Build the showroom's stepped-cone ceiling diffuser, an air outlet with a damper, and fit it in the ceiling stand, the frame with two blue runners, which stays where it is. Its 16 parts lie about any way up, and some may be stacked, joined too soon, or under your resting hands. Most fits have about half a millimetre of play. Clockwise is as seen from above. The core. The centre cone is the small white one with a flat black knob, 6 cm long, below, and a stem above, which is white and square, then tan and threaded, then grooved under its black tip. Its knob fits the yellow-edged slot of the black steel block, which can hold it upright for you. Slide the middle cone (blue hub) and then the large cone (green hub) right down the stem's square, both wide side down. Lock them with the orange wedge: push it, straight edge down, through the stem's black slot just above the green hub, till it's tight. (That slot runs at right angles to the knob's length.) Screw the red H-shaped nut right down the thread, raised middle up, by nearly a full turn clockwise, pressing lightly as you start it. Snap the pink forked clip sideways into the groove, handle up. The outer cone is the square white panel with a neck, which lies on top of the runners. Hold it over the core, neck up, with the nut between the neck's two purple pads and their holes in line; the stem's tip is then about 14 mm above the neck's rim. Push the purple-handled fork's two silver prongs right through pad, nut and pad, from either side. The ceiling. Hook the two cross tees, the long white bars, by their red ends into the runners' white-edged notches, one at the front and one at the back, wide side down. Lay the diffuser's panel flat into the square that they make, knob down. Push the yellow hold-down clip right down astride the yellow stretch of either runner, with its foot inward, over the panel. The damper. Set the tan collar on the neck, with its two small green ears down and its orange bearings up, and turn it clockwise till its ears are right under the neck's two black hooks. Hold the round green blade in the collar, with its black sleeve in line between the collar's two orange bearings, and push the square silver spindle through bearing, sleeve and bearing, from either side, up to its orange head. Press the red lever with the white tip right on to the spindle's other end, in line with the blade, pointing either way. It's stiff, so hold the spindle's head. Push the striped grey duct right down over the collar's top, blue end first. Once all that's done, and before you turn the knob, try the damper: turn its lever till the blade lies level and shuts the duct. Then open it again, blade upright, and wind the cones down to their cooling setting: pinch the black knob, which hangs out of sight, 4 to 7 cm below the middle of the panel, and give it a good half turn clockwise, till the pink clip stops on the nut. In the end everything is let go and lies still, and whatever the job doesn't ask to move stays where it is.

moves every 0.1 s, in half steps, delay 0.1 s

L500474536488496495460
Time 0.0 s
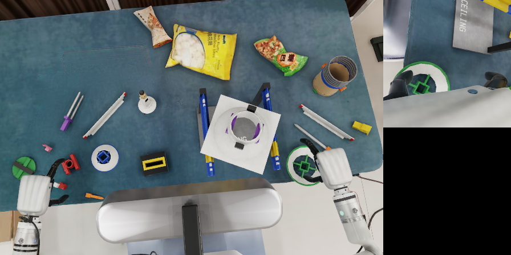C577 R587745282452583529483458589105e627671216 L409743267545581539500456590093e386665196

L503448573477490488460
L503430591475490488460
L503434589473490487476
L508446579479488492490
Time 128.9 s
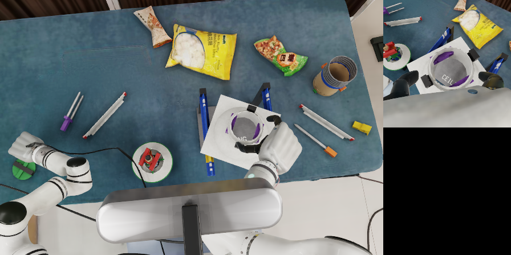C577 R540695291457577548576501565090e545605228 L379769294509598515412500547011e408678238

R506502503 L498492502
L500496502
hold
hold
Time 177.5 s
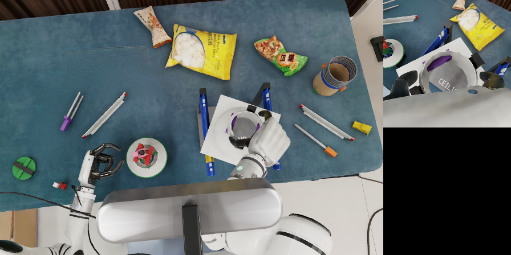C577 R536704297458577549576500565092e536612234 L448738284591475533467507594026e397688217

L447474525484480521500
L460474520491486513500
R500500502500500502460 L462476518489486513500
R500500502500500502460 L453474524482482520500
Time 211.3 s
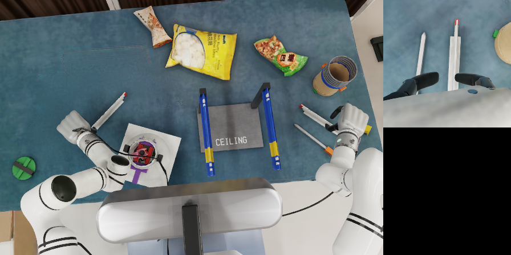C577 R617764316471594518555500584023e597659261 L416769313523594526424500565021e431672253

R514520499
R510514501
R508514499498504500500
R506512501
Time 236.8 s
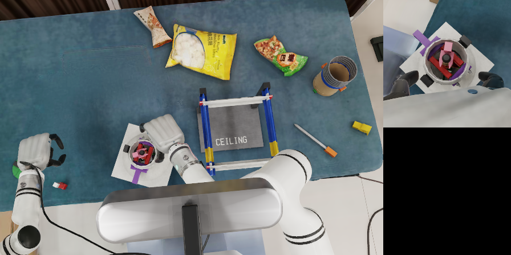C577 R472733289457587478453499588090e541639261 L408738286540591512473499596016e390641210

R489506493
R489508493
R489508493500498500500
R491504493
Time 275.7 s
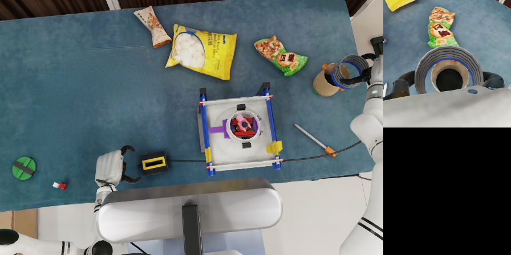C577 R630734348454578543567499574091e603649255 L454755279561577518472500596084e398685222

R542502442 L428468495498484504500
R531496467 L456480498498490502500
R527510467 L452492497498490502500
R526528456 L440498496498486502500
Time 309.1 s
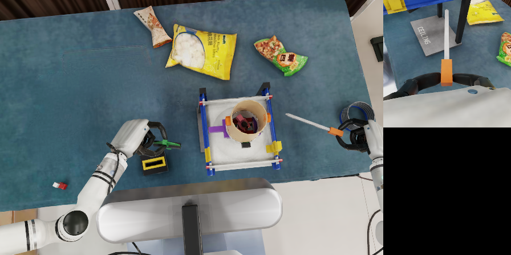C577 R606727300426562526529495595016e622641220 L487712288583554486515501599012e397649228

R454400516498464496490 L553408497502516498494
R458402514499464494490 L562410500502510500494
R458402516499464494490 L566412502e571394513
R463404510493466491490 L569412497502494504494e588390507
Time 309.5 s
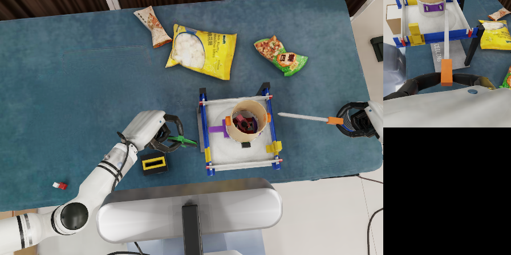C577 R597706304421561507506497600016e614626220 L499694288583552480522502597012e406631229

R463406504489468491490 L565414492503490510494
R482448500493482491490 L541448492501494506494
R496488498499492492490 L514480499
R500504498 L498500504
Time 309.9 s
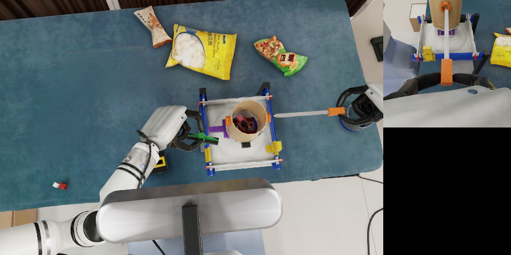C577 R592694304424564493492502600016e609618220 L508683287581556485518502598012e418617229

hold
hold
hold
L512468525501500508494
L525438551502500516494
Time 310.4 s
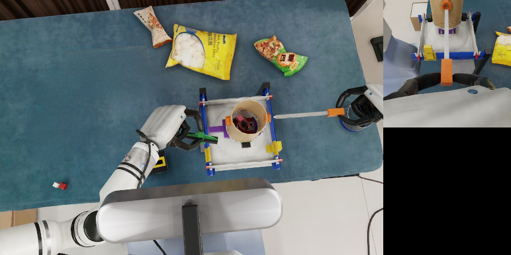C577 R592694305424565493492502600015e609618220 L508681291578561485517503598012e423613228

L553414553503492512494
L571422539497484506494
L579446516496480502494
L576466503496476498494
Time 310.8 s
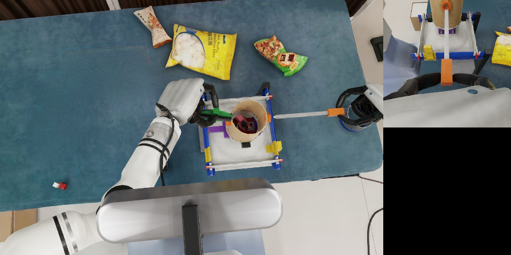C577 R592694305424565493492502600015e609618220 L519667298576564493507503600012e435608227

L564480498496478500494
L560506502502484500494
L556528503506488501494
L548538503506492505494
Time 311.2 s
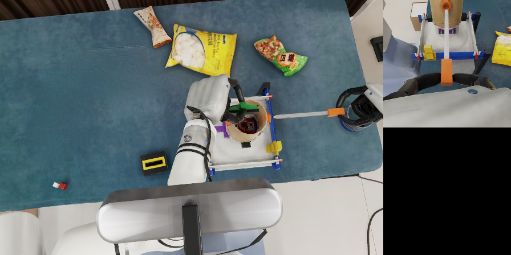C577 R592694305424565493492502600015e609618220 L532667299578563503494502600012e450608230

L530522501504494502494
L514524501
L506528503
L504530500
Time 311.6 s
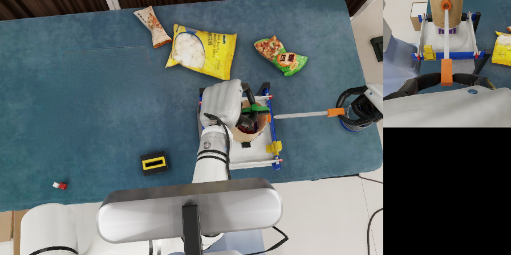C577 R592694304424565493492502600015e609618220 L536671299577563507491500600012e459610233

L504524500502500502494
L500514502
L500512500
L500514500
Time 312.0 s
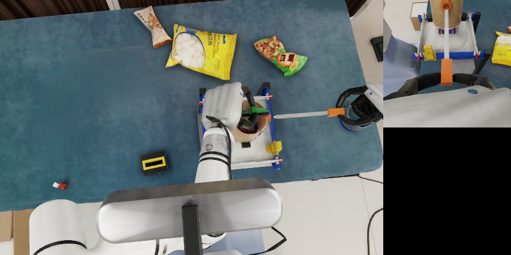C577 R592694304424565493492502600015e609618220 L537674299577563507491500600012e460612234

L498518500
L498518500
L498516502
L498512502
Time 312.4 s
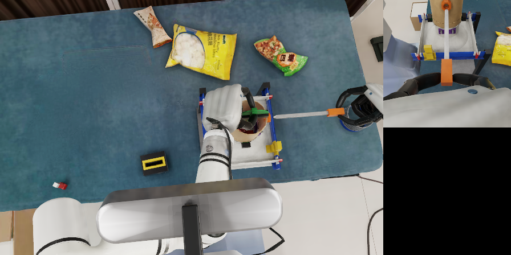C577 R592694304424565493492502600015e609618220 L537677299577563507492499600012e461612234

L496506502
L496504502
L496502502
hold
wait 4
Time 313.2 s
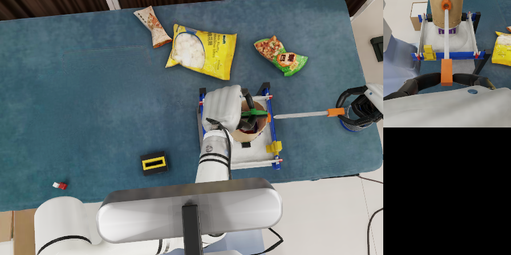C577 R592694304424565493492502600015e609618220 L537678299577564507491500600012e461613235

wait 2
L500506500
L500512500
L500514500
L500514500
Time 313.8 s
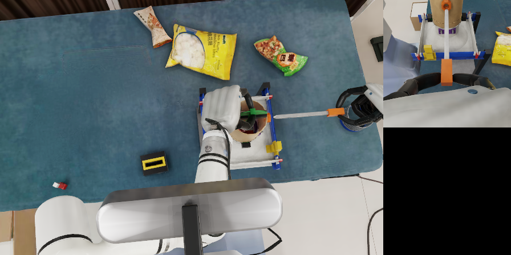C577 R592694304424565493492502600015e609618220 L536679299577564507491499600012e462613235

L502516500
L500516498
L500514498
L500514500500500498494
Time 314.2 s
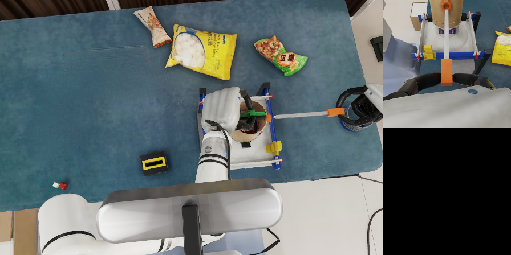C577 R592694305424565493492502600015e609618220 L537681300577563507491499600012e462614236

L500514500
L500516500
L500516500
L500516498
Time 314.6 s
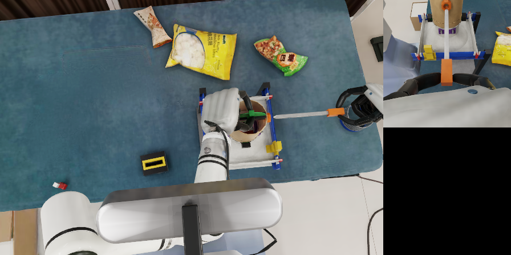C577 R592694305424565493492502600015e609618220 L537684300578562507491499600012e463615237

L500516498
L500516498
L500514500
L500514500
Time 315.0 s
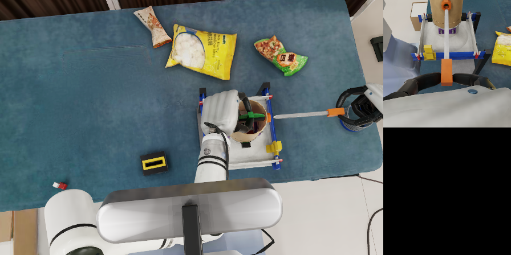C577 R592694305424565493492502600015e609618220 L537686299578563507491499600012e464616238

L500514500
L500510498
L500506498
hold
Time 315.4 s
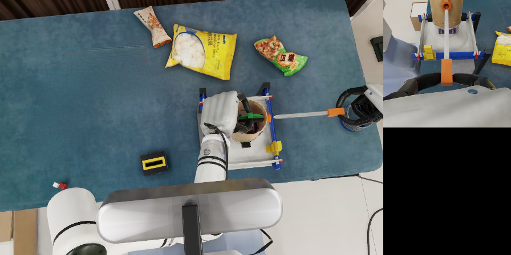C577 R592694305424565493492502600015e608618219 L536687300578563507491499600012e464617238

hold
R496500498
R490500497
R486498497
R486498499502500500491
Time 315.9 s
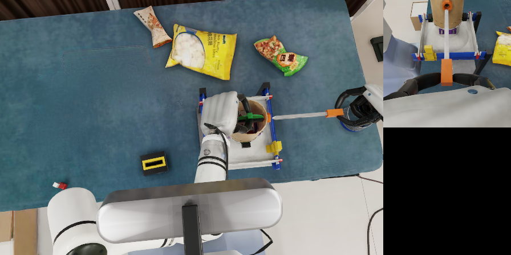C577 R591694304424565492492502600015e608618219 L537688299577563507491499600012e464617238

R486498501
R484498500
R492500501
R490498501
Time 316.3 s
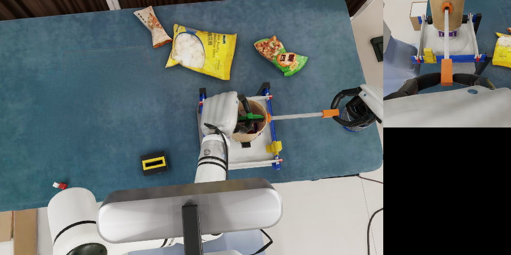C577 R588694304424565493492501600015e607617219 L537688299577563507491499600012e464617238

R486500499
R488498499
R488500499
R486500499
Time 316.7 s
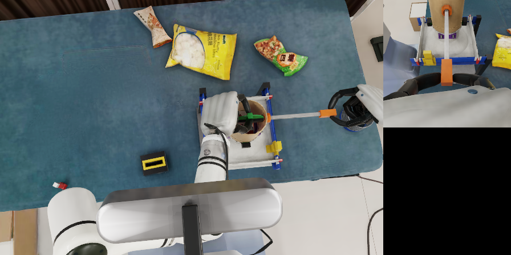C577 R587694304424565493492501600015e607616218 L537688299577563507491499600012e464617238

R488500499
R488500499
R486500499
R490500499
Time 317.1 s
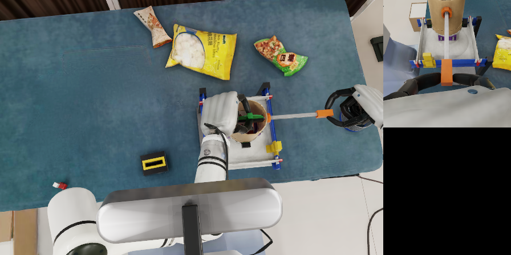C577 R585694303424565493492501600015e606616218 L537688299577563507491499600012e464617238

R488500499
R484500498
R482500498
R486500499
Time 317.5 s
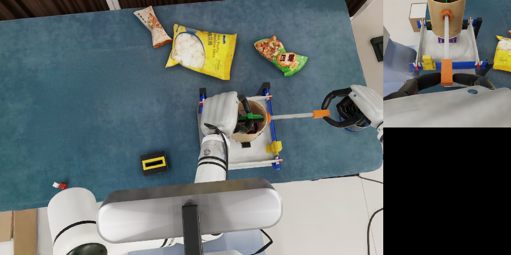C577 R582694303424565493492501600015e606615217 L537688299577563507491499600012e464617238

R486500499
R484500498
R482500498
R482500498
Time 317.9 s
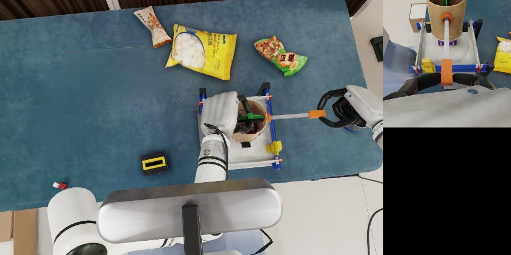C577 R579694303424565493492501600015e605614217 L537688299577563507491499600012e464617238

R484500498
R488500499
R486500499
R484500498
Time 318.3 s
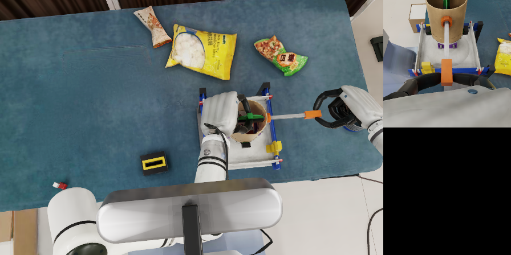C577 R577694303424565493492501600015e605614217 L537688299577563507491499600012e464617238

R482500498
R484500498
R484500498
R486500499
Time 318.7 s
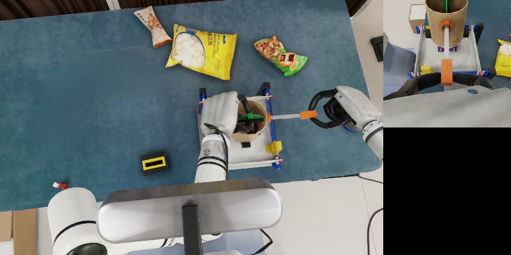C577 R574694303424565493492501600015e604613216 L537688299577563507491499600012e464617238

R486500499
R484498498
R482498498
R482500498
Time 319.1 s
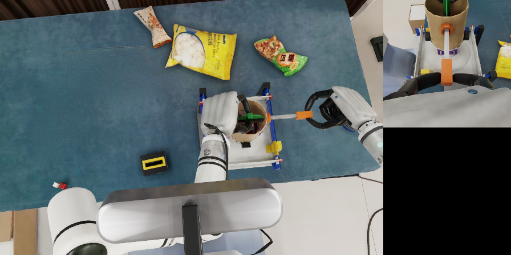C577 R572694302425565493492501600015e604613216 L537688299577563507491499600012e464617238

R482500498
R486500499
R488498499
R484498498
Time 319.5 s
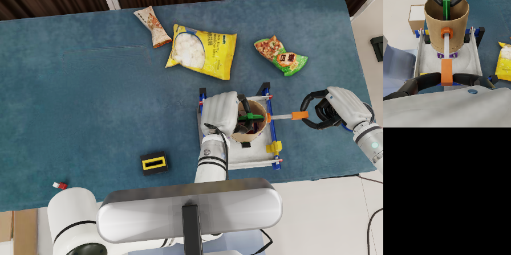C577 R570694302425565493492501600015e603613216 L537688299577563507491499600012e464617238

R482500498
R484500498
R486500499
R484498498
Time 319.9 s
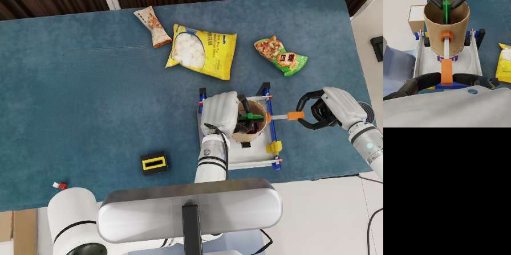C577 R567694302425565493492501600015e603612216 L537688299577563507491499600012e464617238

R484498498
R484498498
R482500498
R482500498
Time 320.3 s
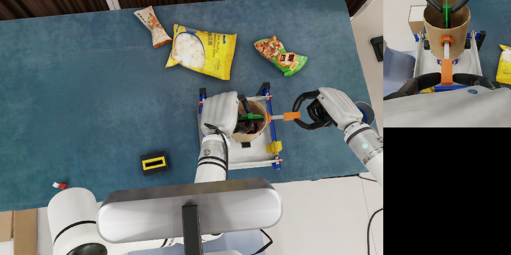C577 R564694302425565493492501600015e603612216 L537688299577563507491499600012e464617238

R484500498
R480500498
R476498496
R473498493
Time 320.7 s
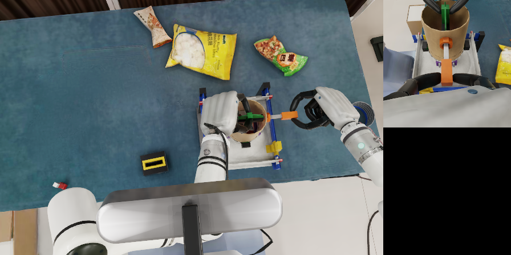C577 R562694302425566494493501600015e602612216 L537688300577563508491499600012e464617238

R478498496
R478500496
R478500496
R480500496
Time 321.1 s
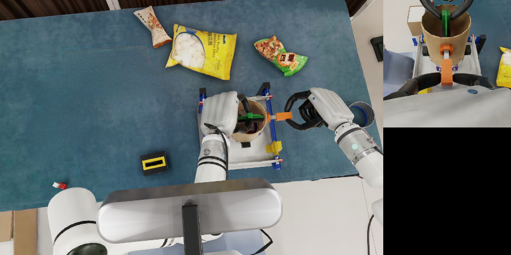C577 R559694302425566494493501600015e602612216 L537688300577563507491499600012e464617238

R482500496
R480500498
R484500496
R490500497
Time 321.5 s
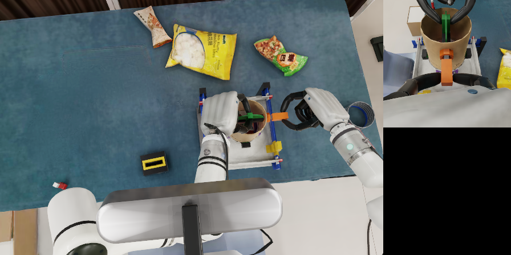C577 R557694301425566494493501600015e602612216 L537688300577563507491499600012e464617238

R494498497
R494498497
R494498499
R494498499
